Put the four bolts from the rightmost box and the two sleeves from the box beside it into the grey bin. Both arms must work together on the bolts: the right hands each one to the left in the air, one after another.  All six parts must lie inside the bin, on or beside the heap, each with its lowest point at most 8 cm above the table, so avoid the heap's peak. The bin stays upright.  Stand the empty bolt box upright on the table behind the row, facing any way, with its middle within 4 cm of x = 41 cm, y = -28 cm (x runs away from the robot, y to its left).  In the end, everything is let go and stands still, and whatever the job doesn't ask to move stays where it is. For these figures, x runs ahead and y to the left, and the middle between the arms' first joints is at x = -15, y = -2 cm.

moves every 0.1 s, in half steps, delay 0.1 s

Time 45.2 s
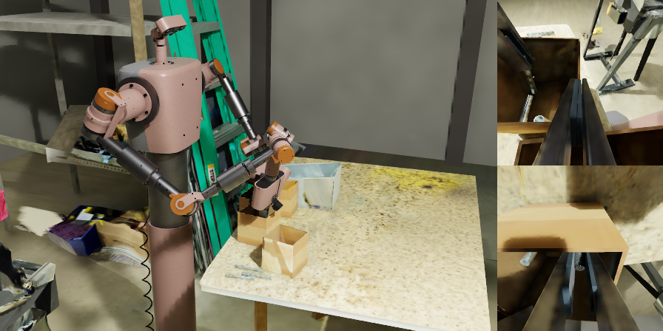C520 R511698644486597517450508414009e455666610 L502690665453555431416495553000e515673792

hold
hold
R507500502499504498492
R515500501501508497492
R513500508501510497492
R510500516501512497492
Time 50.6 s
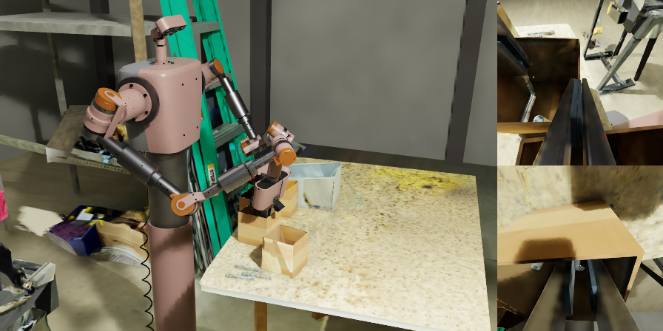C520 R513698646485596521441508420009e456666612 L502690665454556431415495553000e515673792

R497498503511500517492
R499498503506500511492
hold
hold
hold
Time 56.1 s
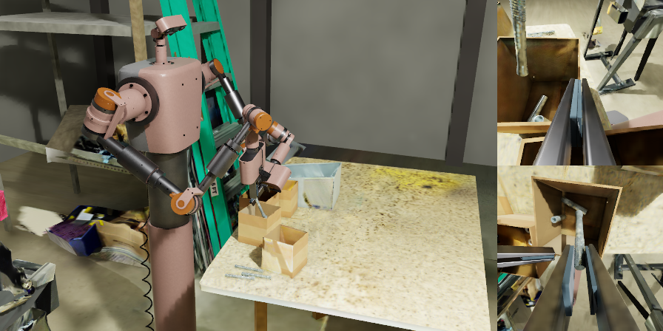C520 R506678650502599517462516409009e457664610 L502690665454556431415496553000e515673792

R553548504512544540492
R544544503512538534492
R527538503506524517492
R512534504499512504492
R500534506497504497492
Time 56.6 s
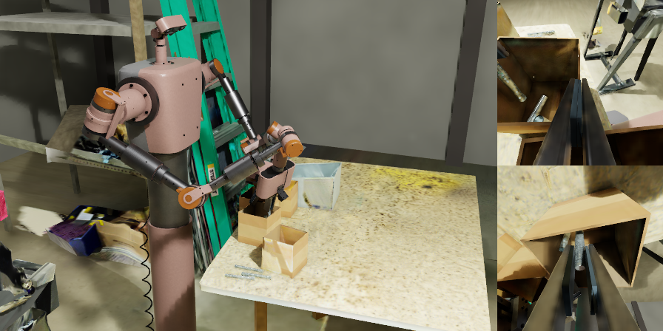C520 R517689650485595527432510428009e460662615 L502690665454556431415496553000e515673792

R495536504495502493492
R495534504495502493492
R495530504497500492492
R502518510498506494492
R508508516498512494492
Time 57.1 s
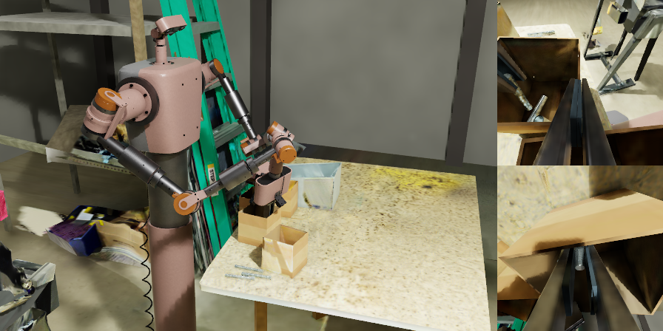C520 R517696652491596525431512429009e456667616 L502690665454556431415496553000e515673792

R512502521502512493492
R513500523504510492492
R509502520510506492492
R508502516514500493492
R501500508513500502492
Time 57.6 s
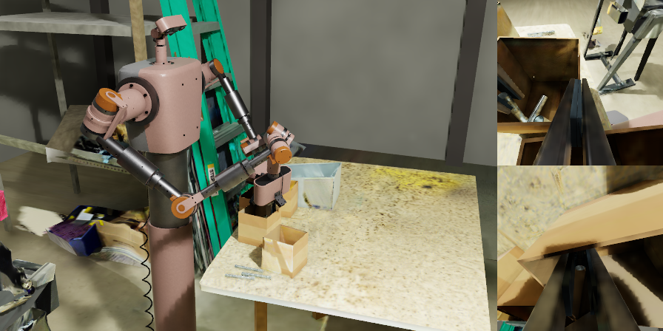C520 R519697657499596529427519435009e454669619 L502690665454556431415496553000e515673792

R497498503509500512492
R500488500504500511492
R505476496498500507492
R508468497498500507492e528468490
R508464497496500508492e531464491
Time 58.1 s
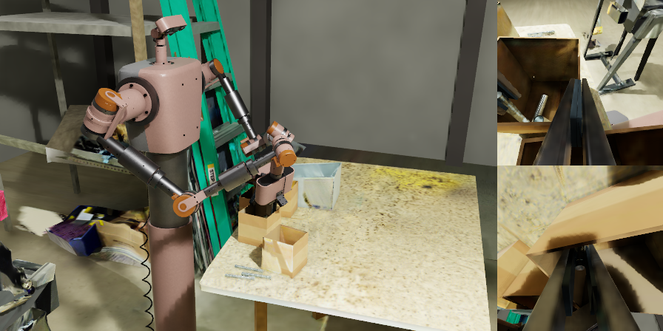C520 R520694657493594533425517436009e457667619 L502690665454556431415496553000e515673792

R506456494498500511492
R505450492501500515492
R499448492501494508492
R492450490498488501492
R467464486491468482492
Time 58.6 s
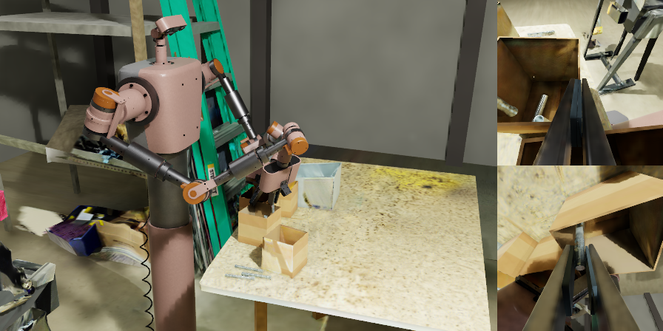C520 R520682655483593532426510433009e463659616 L502690665454556431415496553000e515673792

R449472482485454465492
R438478482483448457492
R435480479482448456492
R450486484486462467492
R466490489491474480492
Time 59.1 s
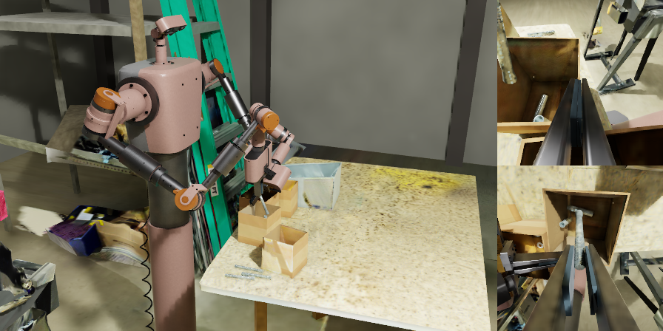C520 R508675651504598517463518409009e459662611 L502690665454556431415496553000e515673792

R485496493497488491492e489510500
R495500498e494508506
hold
hold
hold
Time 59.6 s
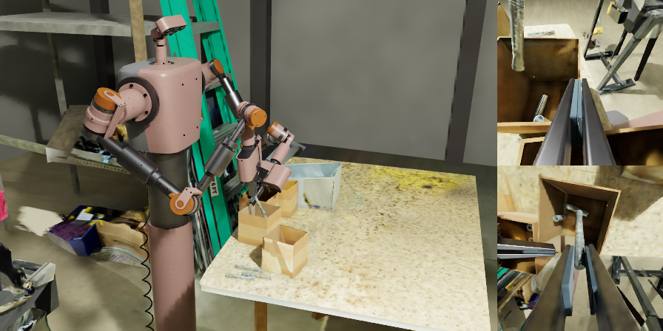C520 R504675650509598515472517406009e457664609 L502690665454556431415496553000e515673792

R502514495502504512492
R507528491502510525492
R514554484505518543492
R517574481506524557492
R514566484504520547492
R510550492503512531492
